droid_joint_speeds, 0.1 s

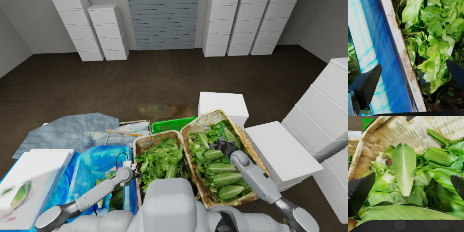R joints -92 6 57 118 90 -34 11, 544 -335 636, 78 21 -59, 26 -97 1, 100. L joints 22 -11 24 -133 -137 36 -70, 358 274 482, 29 1 -96, -2 -100 -2, 86. Camera -78 -18 1616, 68 -1 -73, -4 -100 -2

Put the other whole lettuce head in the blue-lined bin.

[0.00, 0.00, 0.00, 0.00, 0.00, 0.00, 0.00, 0.00, -0.11, -0.52, 0.09, 0.00, -0.10, -0.10, -0.49, 0.14]
